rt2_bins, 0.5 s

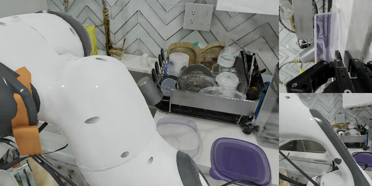R 445 -193 12, 69 72 -7, -5 -5 -100, 12. Camera 119 -439 569, 48 64 -60, 80 -60 0

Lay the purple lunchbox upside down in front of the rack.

0 128 127 129 128 128 128 160
